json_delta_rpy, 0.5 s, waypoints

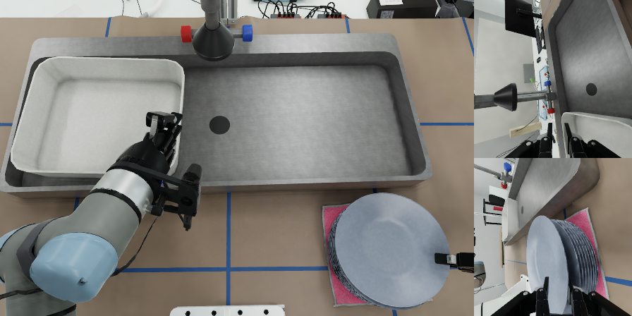R 213 -469 109, 16 79 -59, -12 -57 -81, 32. L 453 89 294, 83 -23 -50, -48 13 -87, 22. Camera 193 -13 801, 35 -2 -94, -2 -100 2

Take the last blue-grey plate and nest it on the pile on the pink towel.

{"right": {"position": {"x": -4.5, "y": -28.7, "z": 2.2}, "rotation": {"roll": -19.9, "pitch": 4.1, "yaw": -0.9}, "grip": 0.36}, "left": {"position": {"x": 0.1, "y": -0.1, "z": 0.0}, "rotation": {"roll": 0.2, "pitch": 0.0, "yaw": 0.1}}}
